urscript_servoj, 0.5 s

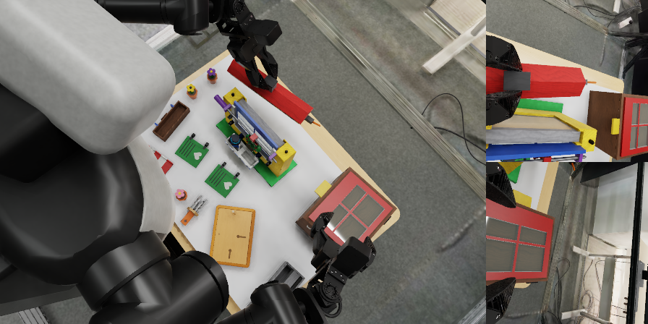R joints 31 -9 -23 -130 1 39 37, 370 -337 236, 77 21 -60, 27 -96 1, 92. L joints -32 38 -45 -103 5 48 -52, 458 77 221, 14 -57 -81, -97 -23 0, 25. Camera 117 -236 1142, 15 19 -97, 78 -62 0
servoj([0.5330, -0.1501, -0.3984, -2.2700, 0.0109, 0.6866, 0.6442]) # right
rq_move(0) # right
servoj([-0.5601, 0.6711, -0.7941, -1.7983, 0.0936, 0.8438, -0.9115]) # left
rq_move(187) # left

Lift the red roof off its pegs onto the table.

servoj([-0.5409, 0.5757, -0.8150, -1.4698, 0.0525, 0.6011, -0.8602]) # left
rq_move(255) # left
